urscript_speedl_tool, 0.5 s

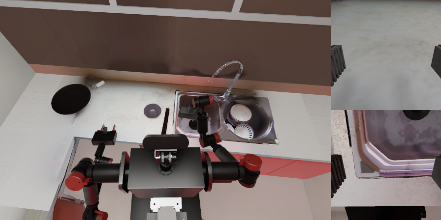R 152 1066 598, -2 98 22, 99 6 -16, 68. L -399 1146 579, 0 36 93, 100 -2 1, 70. Camera 1429, 0 85 53, 100 0 0

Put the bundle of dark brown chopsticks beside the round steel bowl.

halt
